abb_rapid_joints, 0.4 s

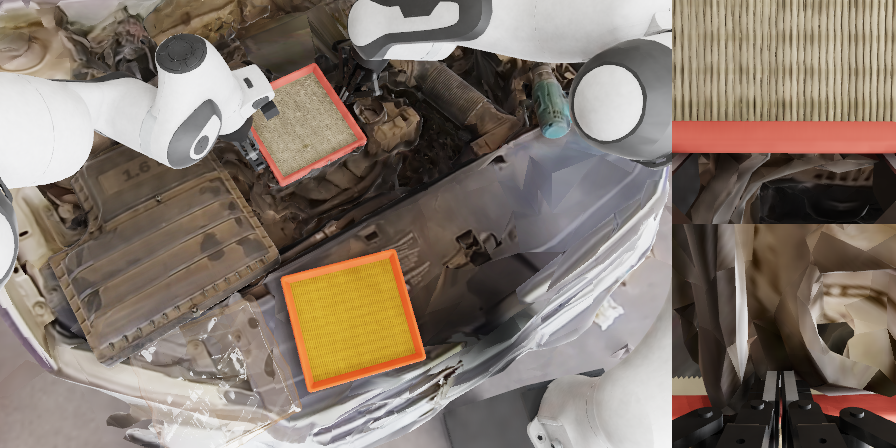R joints -4 48 24 -89 7 137 31, 677 -137 55, -4 38 -93, -94 -33 -10, 1. L joints -4 39 -23 -107 22 154 -14, 604 72 44, 15 -15 -98, -94 -33 -9, 85. Camera 39 16 896, 39 -8 -92, -20 -98 0
T_ROB_R: MoveAbsJ [-4.5,48.2,23.7,-88.6,6.8,136.6,31.1], vmax, fine, tool0;
T_ROB_R: g_MoveTo 1.5;
T_ROB_L: MoveAbsJ [-4.2,39.4,-22.9,-107.4,22.2,154.2,-13.9], vmax, fine, tool0;
T_ROB_L: g_MoveTo 85.0;

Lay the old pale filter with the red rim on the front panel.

T_ROB_R: MoveAbsJ [-4.5,45.8,24.6,-89.8,7.8,135.3,32.0], vmax, fine, tool0;
T_ROB_R: g_MoveTo 0.1;
T_ROB_L: MoveAbsJ [-3.5,37.3,-24.5,-107.7,21.0,153.2,-13.3], vmax, fine, tool0;
T_ROB_L: g_MoveTo 84.9;
